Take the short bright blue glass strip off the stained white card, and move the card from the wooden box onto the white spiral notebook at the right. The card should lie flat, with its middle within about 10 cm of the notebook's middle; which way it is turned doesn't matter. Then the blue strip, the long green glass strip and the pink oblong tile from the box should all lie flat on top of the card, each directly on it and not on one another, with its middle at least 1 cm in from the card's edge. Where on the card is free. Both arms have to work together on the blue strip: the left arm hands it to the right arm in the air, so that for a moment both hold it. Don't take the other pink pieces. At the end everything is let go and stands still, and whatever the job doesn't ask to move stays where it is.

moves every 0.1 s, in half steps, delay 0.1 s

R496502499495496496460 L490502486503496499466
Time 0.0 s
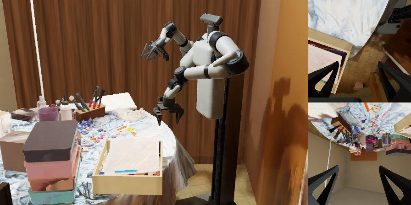C519 R487602750427564474534501406089e563612815 L518662647498600500594502533089e587576613

R492502497489492494460 L483502475503490497466
R484510498479484488460 L461504442507478498479
R477512498469478485466e473532492 L450508427513472498500
R467516497461478479482e468540489 L436510400515462505500e489508496
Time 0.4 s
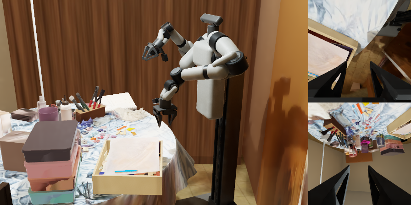C519 R485605748435566462543490410034e561614815 L511662639497600503591502542053e587577612

R463512491456478480494 L437510399516458510500e489514496
R456516480454482481500 L430504394515454518500
R453522470452486479500 L429502396516454521500
R450520456451488478500 L442512401519454518500
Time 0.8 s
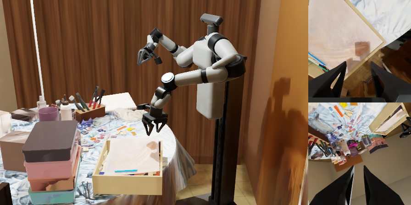C519 R478612745455561435551458425021e555621813 L497662617485598510573504568055e584580611

R445516451448490479500 L445510406519456518500
R449520441448492479500e472506496 L446508415520456520500
R452524438450494480500e471500498 L447508417520456520500
R462538429454496475500 L455516424520456520500
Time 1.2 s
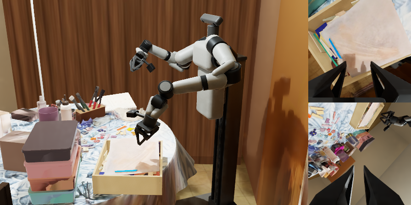C519 R469618733469540414546427450021e548625811 L486662597468594515547502588055e581587610

R468542425453500472500 L457518429520456522500
R477542417458506468500 L462524440522458521500
R486548410464510464500 L466530445524458521500
R504550395476512461500 L474538467521464518500
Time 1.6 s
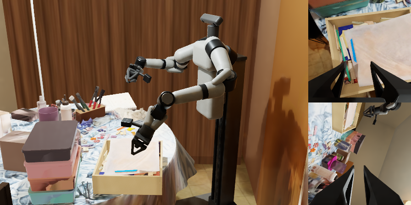C519 R464629717475519405526407475021e543627809 L478664581450585515518494598055e576596611

R518550383486510461500 L481544482521470514500
R533544378494506468500 L489548496514484507500
R534544381501504475500 L494546498506492502500
R537542379502502482500 L495526502
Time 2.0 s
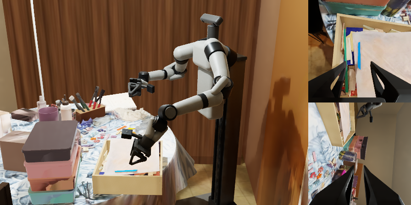C519 R469643694474519405498402480021e541635801 L475673577441580515502483598055e573604613

R539544380503502486500e507568415 L496508501
R537550384503502492500e516568408 L496496494
R535558385504504495500 L498496493
R534556393502500501500 L498496495
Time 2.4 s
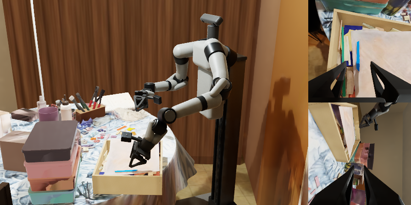C519 R479655671476525406490403476021e543646786 L475675578441579516501481598055e572605614

R531550401501498504500 L498496495
R510538431 L498496495
R500524451 L498496495
R489506477 L498496495
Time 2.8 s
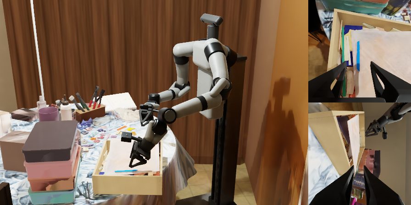C519 R485666655478527406491404474021e544652774 L475675578441579516501482598055e572605614

R493500489 L497496497
R498492493 L499498497
R498494495
R499494496
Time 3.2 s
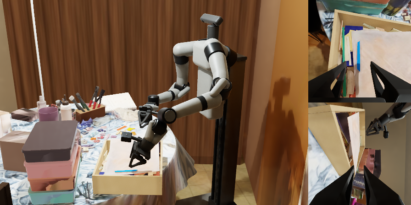C519 R484667653477527406492404475021e543653772 L475675578441579515501482598055e572605614

R499496497
hold
hold
R499510485 L502510501499500502495
R499520474497498501500 L505520504499500502495
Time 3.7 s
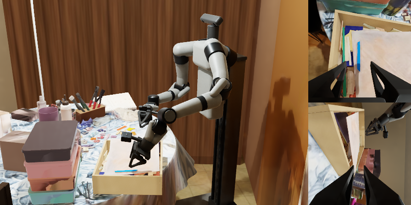C519 R484667653477526406492404475021e543653770 L475675578441579515501483598054e573606614

R497534456 L507538509500500500492
R494538447 L508552513501502498492
R493526442 L502542513502502501492
R490514445 L500534513503500499492
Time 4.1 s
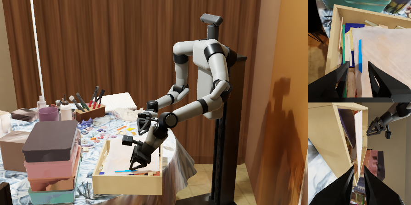C519 R483674645477526406492403475021e541654763 L475680578440579514501484599042e573608614

R488504455 L500526511503500499492
R495502462 L499520510500502500492
R494502468 L500518506500502500492
R496506471 L502520505501500498493
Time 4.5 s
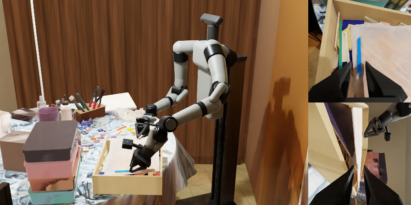C519 R481677636477526406492403476021e538653755 L475685579440578514502484599028e572610615

R498500482 L500514506503500499492
R501498492 L499508508503502499492
L500504506503502499492
L501502504502500501492
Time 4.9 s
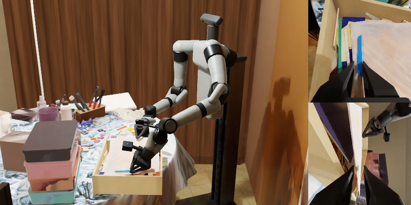C519 R480677634477525406492403476021e537653752 L475686579440579514501484599017e571611616

L500504506502500501493
L499502504502502501495
L501502504503502499495
L498500506502500501495
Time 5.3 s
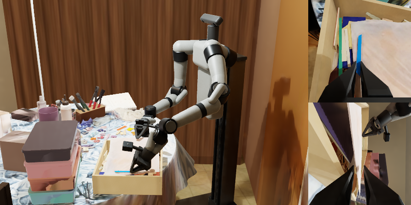C519 R480677634477525406492403476021e537653752 L475687579440579513501484599009e571611616

L500502506503500499495
L500502506503502499506
L500500506
L500502506
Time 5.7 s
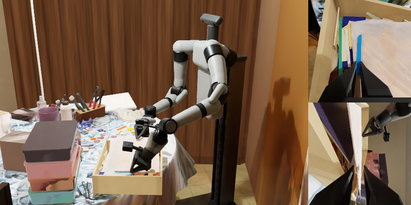C519 R480677634477525406492403476021e537653752 L475687579440579513501484599008e571611616

L502504507
L500504506
L500504506
L500502506
L502502507
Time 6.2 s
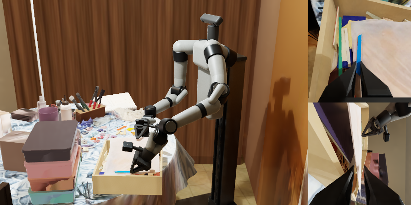C519 R480677634477525406492403476021e537653752 L475687579440579514501484599008e571611616

L500502506
L500502506
L500502506
L500502506
L500502506
L501488504
L499474502
R500498500500498500494 L501444496
R500498500500498500494 L501414490
R500500500500500500490 L518388474
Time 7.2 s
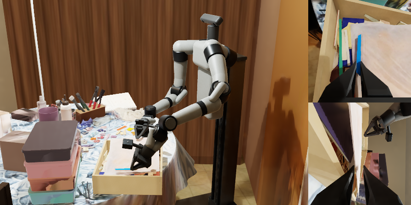C519 R480677634477525406493403476015e537653752 L476679579441579515502483598008e574607614

R502502501501500498492 L536380466
R502502501501500498494 L548390460
L546398461
L532424477
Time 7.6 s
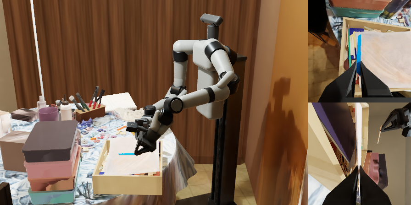C519 R480677634477525406493403476003e537653752 L482660573441579514501483599008e580597610

L520446486
L509474499
L503490503
L500496506
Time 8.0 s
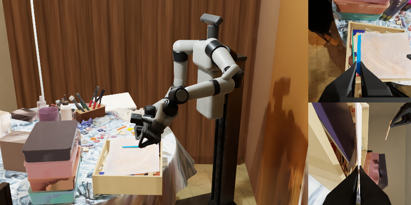C519 R480677634477525406493403476002e537653752 L485652570441580513501484599008e584591609

L500496506
L500496506
L501496504
L501496504
L501496504
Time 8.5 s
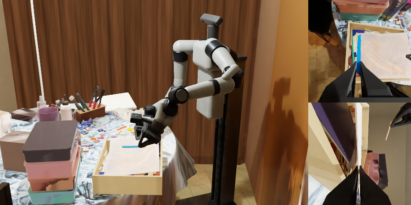C519 R480677634477526406492403476003e537653752 L485652570441579514501484599008e584591609

L501496503
L501496503
L501496504
L501496504
L501496503
L501496503
R497488501495500502500 L501496503
R497478501492500506500 L501496504
R497460503487500506500 L501496504
R495448507485500507500 L501496504
R496436516485500507500 L501496503
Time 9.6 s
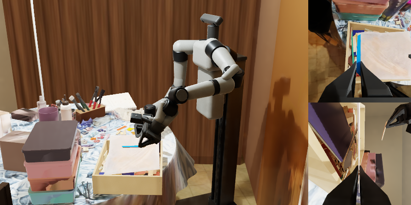C519 R480672634477521405495402480002e537653752 L485652570441579514501484599008e584591609

R496428522486500503500 L501498503
R494442521489500502500
R494460517493502502500 L501498504
R497484509 L499498504
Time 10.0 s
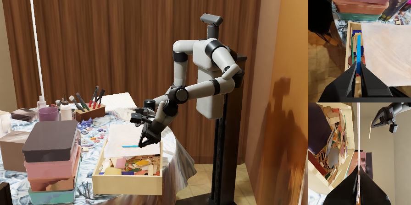C519 R480660636478512403498401488002e537653756 L485652570441579514501484599008e584591609

R496492505 L499498502
R494498504
R494498504
R494498504
R497496503 L501498503
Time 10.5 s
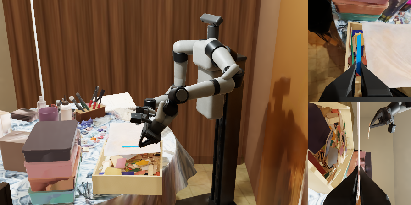C519 R480659637477512403498401488002e537653756 L485652570441579514502484599008e584591609

R497496501
hold
hold
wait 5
R496496516499502502500
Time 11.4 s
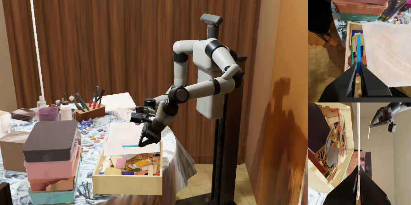C519 R480659637477512403498401488002e538653757 L485651570441579514502483599008e584591609

R492494533499504504500
R481492572497510508500
R475496599495514509500
R471494623493520508500
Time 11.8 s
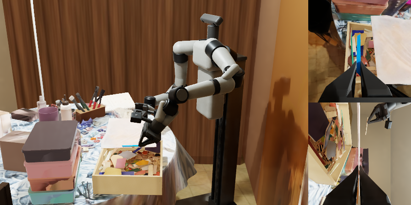C519 R477656647472508404502400492002e540653763 L485651570441579514502483599008e584591609

R472494630492522506500
R474492633490522505500
R472492632488522504500e561500556
R470490630488524504500e563500544
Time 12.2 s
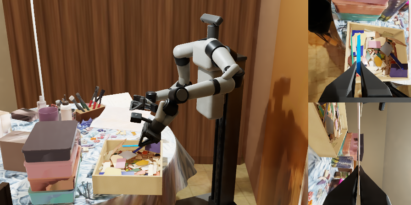C519 R469652673457499410507400498002e549653778 L485651570441579514502483599008e584591609

R474490627487524502500
R474486625487524502500
R467488628491526501500
R466486626491528501500e556504505
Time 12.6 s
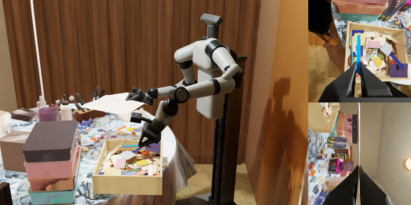C519 R462648700442489419510401507002e560652786 L485651570441579514502483599008e584591609

R466486626492530499500e555510490
R468486625490532499500
R468486625491532497500
R467486628492536497500
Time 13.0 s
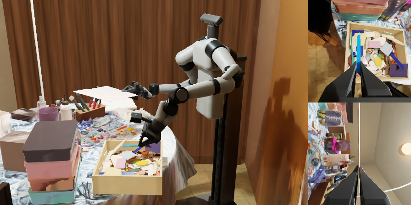C519 R454644726426484435513401510002e569653786 L485651570441579514502483599008e584591609

R468488631492538497500e532512469
R474492631493540495500e532516458
R477496636492544493500
R482504638493546491500
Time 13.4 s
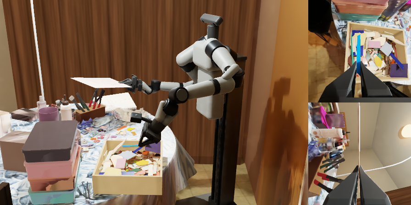C519 R447640753411482458515402511002e574654782 L485651570441579514502483599008e584591609

R486506639492548493500
R493512633492552493500e510516448
R496518628491554490500e502518441
R502526618491554488500
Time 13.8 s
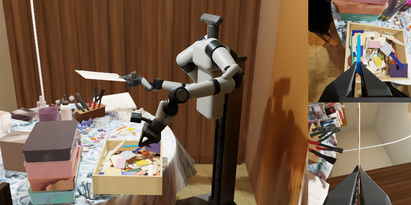C519 R445640781402485492514402512002e577656775 L485651570441579514502483599008e584591609

R506524608493552489500
R511532589494552487500
R515536578492552487500
R516546555491550484500
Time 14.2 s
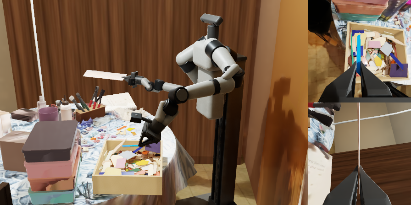C519 R448647803405493531510401511002e576659765 L485651570441579514502483599008e584591609

R519552547492548482500e470510434
R520568526494544475500e470508434
R511550510496526482500e486502474 Le502500501
R513558500495524479500
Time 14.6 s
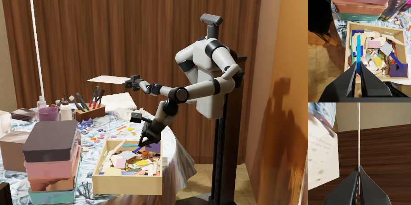C519 R452658811421508560500401513002e572661754 L485651570441579514502483599008e584591609

R509536503498516487500e491500501 Le502500501
R505558491499512480500
R506574489501512475500
R504580489499508478500
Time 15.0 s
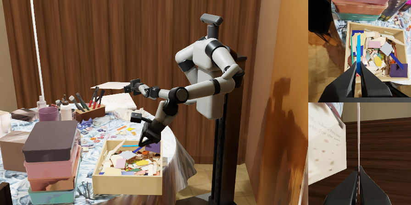C519 R455666812429516568491401513002e571661753 L485651570441579514502483599008e584591609

R497562490494502492500
R495536496
R493526495
R493512495
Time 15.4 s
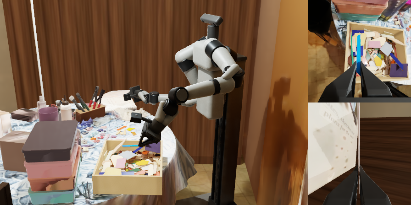C519 R456678811432522570484402515002e570661751 L485651570441579514502483599008e584591609

R495506496
R495502496
R495502496
R495502496
R495502496
R495502496
R497500497
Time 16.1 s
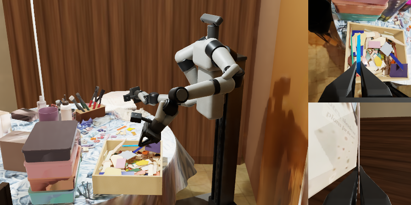C519 R455679811432522570484402515002e569661751 L485651570441579514502483599008e584591609

hold
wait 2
R500502500501500498526
R500502500501500498526
R500502500500500500517
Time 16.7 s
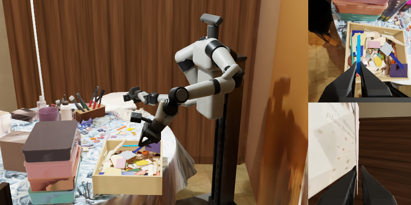C519 R455678811432522570484402515025e569661751 L485651570441579514502483599008e584591609

hold
hold
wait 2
R500506500496500494500
R501510498489500490500
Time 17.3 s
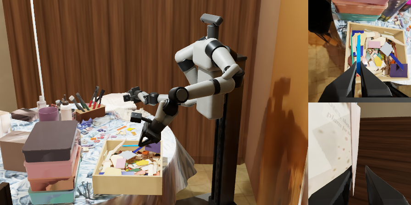C519 R455679811432523570484403516027e569661751 L485651570441579514502483599008e584591609

R503518497480500480500
R503518497476500477500
R504524495473498473500
R504524495472498471500
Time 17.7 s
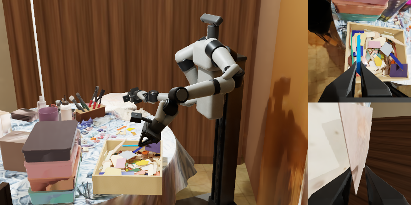C519 R456685810437543564470410531027e569661751 L485651570441579514502483599008e584591609

R510514501477500475500
R513510498480500480500
R534502495488500487500
R553494494496498494500
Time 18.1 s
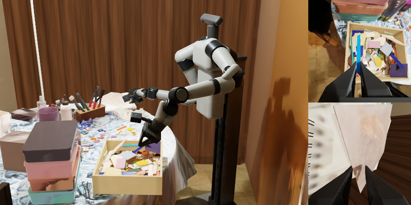C519 R458689809446563555456422545027e569661752 L485651570441579514502483599008e584591609

R561484494
R560484494
R508462496504492499500
R465452502506484502500
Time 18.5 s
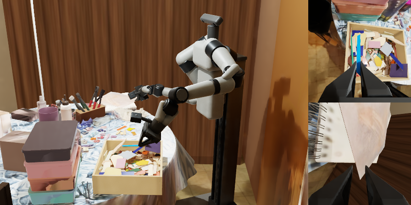C519 R467685808446564555455423545027e576660753 L485651570441579514502483599008e584591609

R425446507506468506500 L494502517500504500500
R401438509504454512500 L489504532500510500500
R413448494502446511500 L479510571501524498500
R433454485499446510500 L471518598501532498500
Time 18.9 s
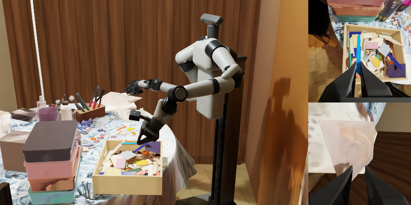C519 R453675809431560541450420532027e573660762 L483651575441579517506484598008e584591609

R457466472497446509500 L465522628501542498500
R470472466495446509500 L458516636501544503500
R485480454492446506500 L458514640501546503500
R496486452490446503500 L462516641501546503500
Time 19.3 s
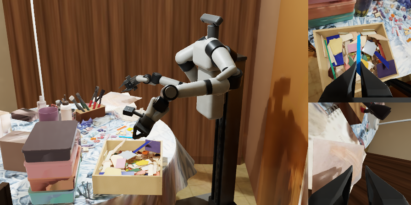C519 R444667803417555509447417515027e571657775 L478655598449580532531483593008e582593610

R508490443487446500500 L465516645501544504500
R515494441486448497500 L468512648500544506500
R518494432484450490500 L473512647500544506500
R521494429484450486500 L475510646500544506500
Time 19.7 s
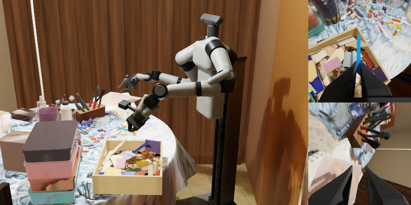C519 R445665790420553472444417504027e569653784 L472658625458579545558485580008e576597612

R521490418481452481500 L479508648499544508500
R517490412481454476500 L481508648501544509500
R516490402481458470500 L485508650501544509500
R517492406483462464500 L487508648499542508500
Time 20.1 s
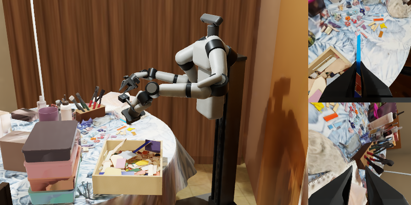C519 R449663771446557438431428494027e563648792 L468661655470578555581489558008e567602616

R519492405485468459500 L490506652499542510500
R519494405486472455500 L490506652500542513500
R524494402490476452500 L494506642500540511500
R526488399490480452500 L496508630499536510500
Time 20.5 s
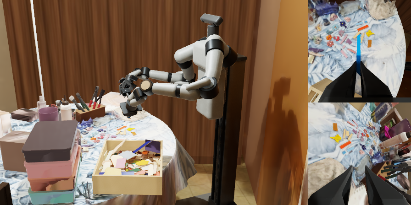C519 R453663755474561425415449488027e555644796 L467663680480577561593495537008e559606621

R525488401495486449500e447458530 L494508589497524508500
R525494401500490447500e438448535 L497506563499518504500
R524498411509492452500 L496504528499508502500
R522496414513494458500 L500504511
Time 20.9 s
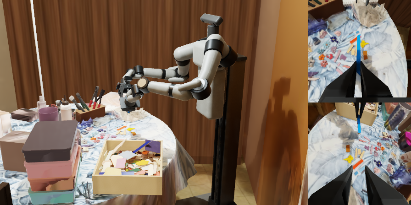C519 R457663736503563422403484483027e544638800 L466664696485577563597500523008e552609627

R517502434509494476500e449462507 L501504503
R513504452505494493500e468470507 L503504503
R503504480 L503504503
R505502491 L503504503
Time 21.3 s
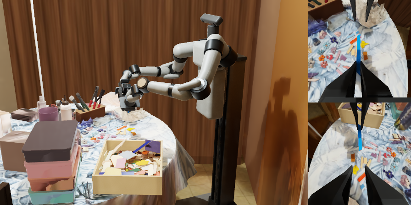C519 R460664723515564425402499480027e536632800 L465664697485577563597500523008e552609628

L503504503
L503504503
L501504503
hold
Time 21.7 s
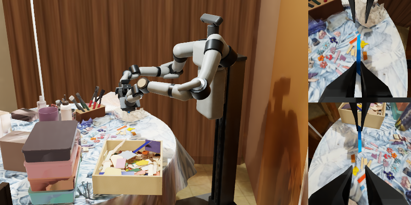C519 R460664723515564425402499480027e535632800 L466664697486577563597500522008e552609628

hold
hold
R503500486
R505500474503498499500
R508498454
